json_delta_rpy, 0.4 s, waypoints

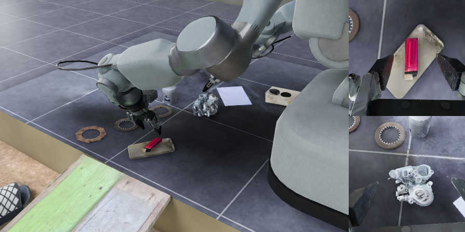R 390 -65 121, 56 9 -82, 15 -99 -1, 101. L 414 248 80, 4 -49 -87, -100 -8 0, 62. Camera -247 1051 734, 50 -71 -50, -82 -58 0

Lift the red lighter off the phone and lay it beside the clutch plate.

{"right": {"rotation": {"roll": -0.1, "pitch": 0.0, "yaw": 0.0}, "grip": 1.00}, "left": {"position": {"x": 3.1, "y": 1.1, "z": -53.7}, "rotation": {"roll": -0.1, "pitch": 0.0, "yaw": -0.7}, "grip": 0.60}}
